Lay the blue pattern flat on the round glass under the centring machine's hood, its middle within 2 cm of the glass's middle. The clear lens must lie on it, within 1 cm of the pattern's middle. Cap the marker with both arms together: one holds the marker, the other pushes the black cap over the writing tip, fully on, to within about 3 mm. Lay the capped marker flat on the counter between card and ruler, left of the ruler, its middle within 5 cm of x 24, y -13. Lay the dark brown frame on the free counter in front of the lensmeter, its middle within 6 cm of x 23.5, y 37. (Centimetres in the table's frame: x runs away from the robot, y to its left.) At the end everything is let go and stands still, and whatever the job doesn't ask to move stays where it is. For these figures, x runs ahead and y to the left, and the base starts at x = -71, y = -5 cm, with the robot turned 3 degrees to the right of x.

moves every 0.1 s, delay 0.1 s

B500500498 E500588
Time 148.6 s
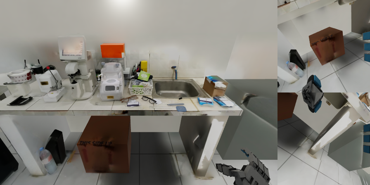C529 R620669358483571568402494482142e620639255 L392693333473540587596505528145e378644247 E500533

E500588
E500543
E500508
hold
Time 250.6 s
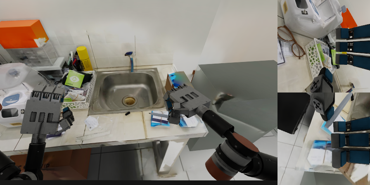C546 R536627338502600492485493401000e619625275 L414615345464566567465425556021e363594299 E500546

hold
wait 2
L504501502e502500501
L516505510498499500500e511503502
L530510520495498500500e522507503
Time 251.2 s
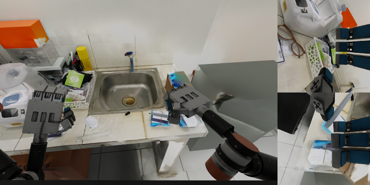C546 R536627338502600492485493401000e619625275 L417616347463566565465425556021e367595299 E500546

L542514527492497498500e532509503
L551519530489496496500e541510502
L557524529484496493500e547510500
L563528523479497489500e550507498
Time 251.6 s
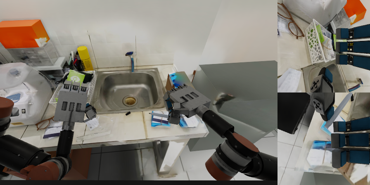C546 R536627338502600492485493401000e619625275 L439625360465579550458439567021e383598300 E500546

L567530514476498487500e551504496
L570530504474499485500e550502493
L568527494474500483500e545499492
L561521487476501484500e537497492
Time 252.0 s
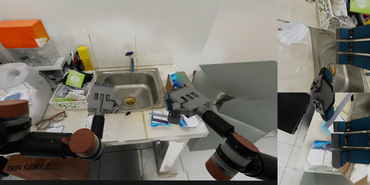C546 R536627338502600492485493401000e619625275 L469639362485598514448480583022e402600298 E500546

L548513486482502487500e527497493
L530507490489501492500e516498495
L510502496497500497500e506499498
hold
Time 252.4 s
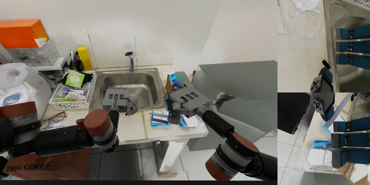C546 R536627338502600492485493401000e619625275 L483643358498600497448502586022e411599296 E500546

hold
hold
hold
L500504501e500501499
L500514502500501500500e499504497
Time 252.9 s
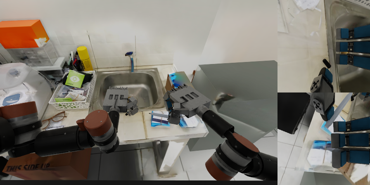C546 R536627338502600492485493401000e619625275 L483644358498600497448502585022e411599296 E500546

L500516501e498506497
L500508500e499503498
hold
hold
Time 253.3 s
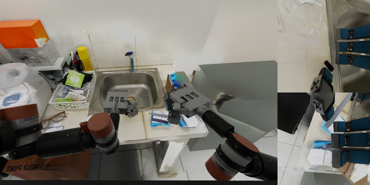C546 R536627338502600492485493401000e619625275 L483648359498600497449502586022e411600295 E500546

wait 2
L500501500
L500502499
hold
L500502500
L500502500
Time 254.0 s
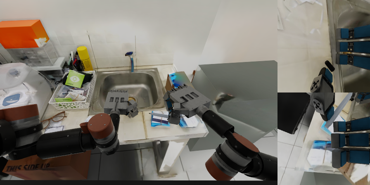C546 R536627338502600492485493401000e619625275 L483648359498600497449502586022e412601294 E500546

L500502500e498508495
L500502500e498509495
L500504499
L500500500
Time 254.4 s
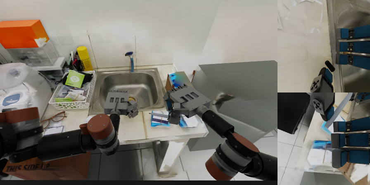C546 R536627338502600492485493401000e619625275 L483649359498600498449501586022e412603293 E500546

L500500500
L500500500
L500499501
L500498501
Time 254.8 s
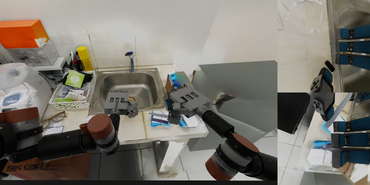C546 R536627338502600492485493401000e619625275 L483649359498600497449502586022e412603293 E500546

hold
hold
L500501500500500500491
L500502500500500500491
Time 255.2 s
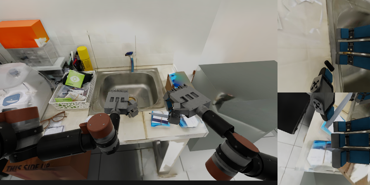C546 R536627338502600492485493401000e619625275 L483648359498600497449502586014e412603293 E500546

L500503500
L500503500
L500502500
L500502500e500508495
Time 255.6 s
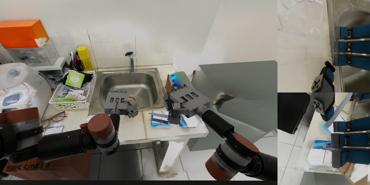C546 R536627338502600492485493401000e619625275 L483649359498600497449502586012e412603293 E500546

Le499508494
hold
hold
hold
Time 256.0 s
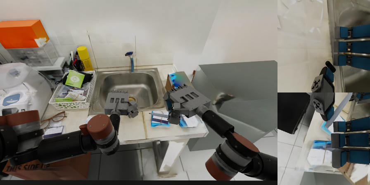C546 R536627338502600492485493401000e619625275 L483650359498600497449502586012e412605291 E500546

hold
L500501500
L500502500
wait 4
L499501500500500500487
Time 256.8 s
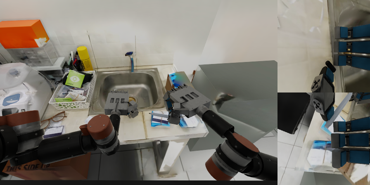C546 R536627338502600492485493401000e619625275 L483650359498600497449502586012e412605291 E500546

L499501500500500500487
hold
hold
hold
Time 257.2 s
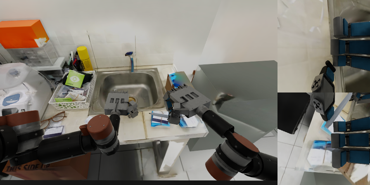C546 R536627338502600492485493401000e619625275 L483650359499600497449502586000e411605291 E500546

hold
L500497500
L500493500
L500487500
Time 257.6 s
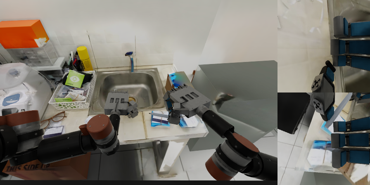C546 R536627338502600492485493401000e619625275 L483649359498600497449502586000e411605292 E500546

L500484500
L500490501e500502499
L500498501e500504497
hold
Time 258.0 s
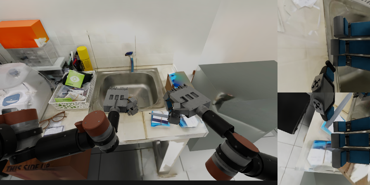C546 R536627338502600492485493401000e619625275 L483645359498600497449502586000e411604292 E500546

hold
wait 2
L499496503503501500500e498500501
L497488512510504500500e490500504
L495478520518508501500e480499508
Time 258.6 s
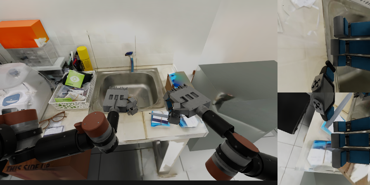C546 R536627338502600492485493401000e619625275 L483642361499600504451496587000e407604293 E500546

L495469521524514503500e470497511
L498467512526519504500e463495512
L501471500526523505500e459492512
L502482485523526507500e458489511
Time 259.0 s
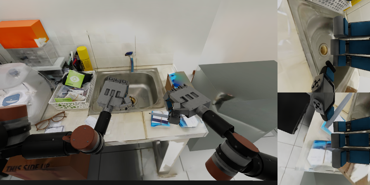C546 R536627338502600492485493401000e619625275 L483628366502591542478459589000e393602297 E500546

L501493472519527510500e457487509
L497505466513525511500e461487506
L495512465508522510500e467487504
L493513471505516509500e475489502
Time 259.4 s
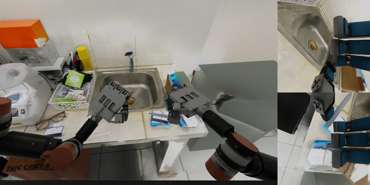C546 R536627338502600492485493401000e619625275 L483629352510581558519441579000e378598300 E500546

L494509482503509505500e485494501
L497504494501503502500e495498500
hold
hold
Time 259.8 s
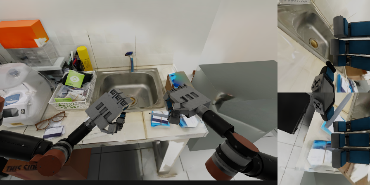C546 R536627338502600492485493401000e619625276 L481631347511580559528440575000e373595301 E500546

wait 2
R495500500e497498503
R481502499499499501500e493493512
R467505497498498501500e487485522
R460507498e483479528
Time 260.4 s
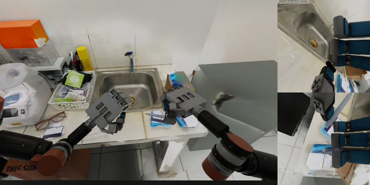C546 R528629337501599490486490401000e616621281 L482631347511580559528440575000e373595301 E500546

R459508501e480474530
R465508505e480472528
R473506508502500498500e482473524
R482503509503502498500e485478518
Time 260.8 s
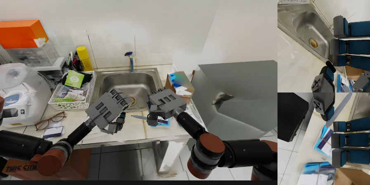C546 R513633339501600490486490401000e608612291 L481631347511580559528440575000e373595301 E500546

R490501507503501499500e491486510
R496500503e497495504
hold
hold
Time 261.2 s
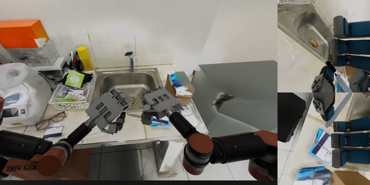C546 R510633340502600493485493401000e605607295 L481631347511580559528440575000e373596301 E500546

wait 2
L501500500
L502500500500500499500
L502501500
L502502499499500499500
L502501499
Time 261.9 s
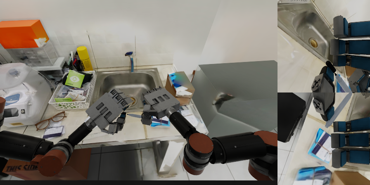C546 R510633340502600493485493401000e605607295 L482631347512580559527440576000e374596300 E500546

L502500500
L503500500
L503500499
L502500499e500505497
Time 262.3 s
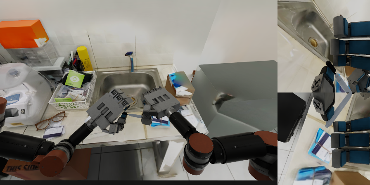C546 R510633341502600493485493401000e605607295 L483631347512580559527440576000e374597300 E500546

L502500499e500506497
L502500500
L503500500
L503500499
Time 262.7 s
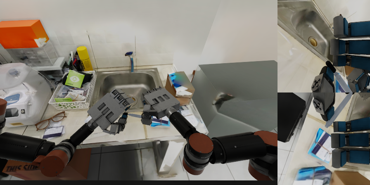C546 R510633341502600493485493401000e605607295 L484631347512580559527440576000e375598300 E500546

L502500499
L502500500
L502500500
L502500499
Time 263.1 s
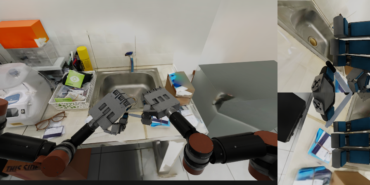C546 R510633341502600493485493401000e605607295 L485631347512580559527440576000e375598300 E500546

L503500499
L503500499
L502500500
L502500500
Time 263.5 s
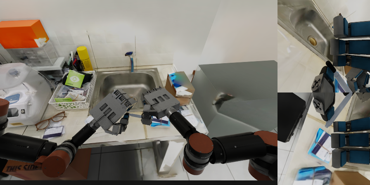C546 R510633341502600493485493401000e605607295 L486631346512580559527440576000e376599300 E500546

L503500499
L503500499
L502500500
L502500500
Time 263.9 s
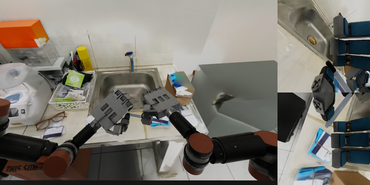C546 R510633341502600493485493401000e605607295 L487631346512580559527440576000e377599300 E500546

L500500500
L500500500
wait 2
L500500499
L501501498
hold
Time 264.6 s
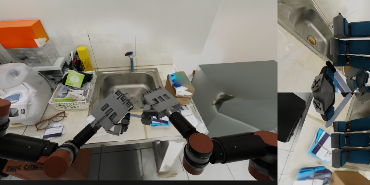C546 R510633341502600493485493401000e605607295 L487631346512580559527440576000e377599299 E500546

L501500499
L500500500
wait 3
L501500500
L502499500
L503499499
L502499500
L502500500
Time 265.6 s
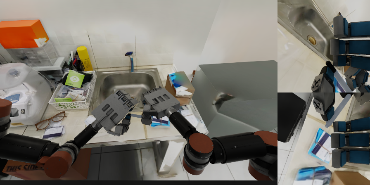C546 R510633341502600493485493401000e605607295 L488631346512580559527440576000e378599299 E500546

L500500500
L500500500
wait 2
L501500499
L502500499
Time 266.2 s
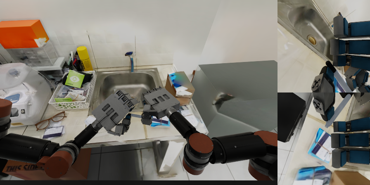C546 R510633341502600493485493401000e605607295 L488631346512580559527440576000e378599299 E500546

L502500499
L502500499
hold
hold
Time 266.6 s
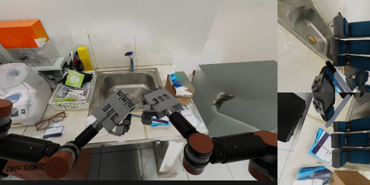C546 R510633341502600493485493401000e605607295 L489631346512580559527440576000e379599299 E500546

L500499499
L499499500
hold
hold
hold
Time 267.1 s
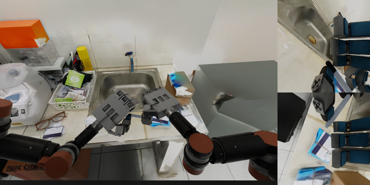C546 R510633340502600493485493401000e605607295 L489631345512580559527440576000e378599299 E500546

hold
hold
L499500500
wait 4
R500500500500500500523
R500500500500500500523
R500500500500500500512
hold
hold
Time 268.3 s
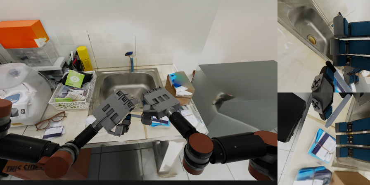C546 R510633340502600493485493401020e606607295 L488631345512580559527440576000e378599299 E500546

hold
R500499499
R500497499
R512481498
R524466498e512502500
R529468502e516506497
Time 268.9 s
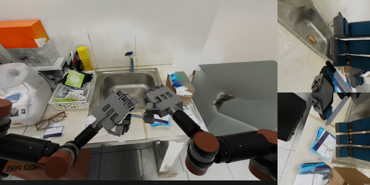C546 R516625340503600493485494401021e609606296 L488631345512580559527440576000e378599299 E500546

R531474504
R534474506
R534474506e516504497
R519485504e505508494
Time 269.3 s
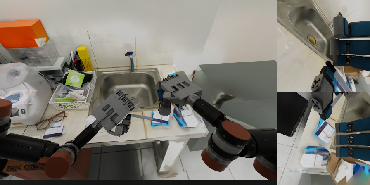C546 R530613342503600494485494401021e616607295 L488631345512580559527440576000e378599299 E500546

R502497500
hold
hold
hold
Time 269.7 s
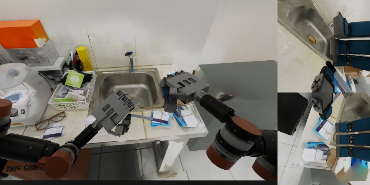C546 R531613342502600493485493401021e617608294 L488631345512580559527440576000e378600299 E500546

L500498499500499499500e501503499
L498493497501495496500e503510494
L493488496501489492500e505518489
L486487494499484490500e507525483
L476489493497479489500e508529478
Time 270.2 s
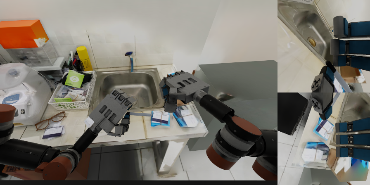C546 R531613342502600493485493401021e617608294 L485626344510578562508437578000e380607294 E500546

L465494493495475489500e510531474
L457503491492473491500e509530471
L452512487488473493500e509528470
L450519484486474495500e508524471
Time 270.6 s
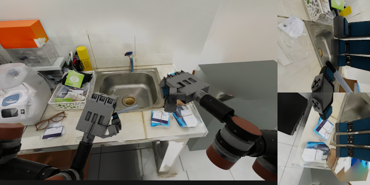C546 R531613342502600493485493401021e617608294 L465627341496584554467448579000e384619283 E500546

L457521482487478498500e507519474
L467519483489484499500e505514479
L481513489493491499500e502508488
L493505496497497499500e501503496
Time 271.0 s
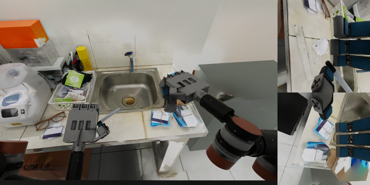C546 R531613342502600493485493401021e617608294 L450634334485592538446461575000e386625275 E500546

hold
hold
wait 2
L492500502499494499500e504502496
L469502506497480494500e513507488
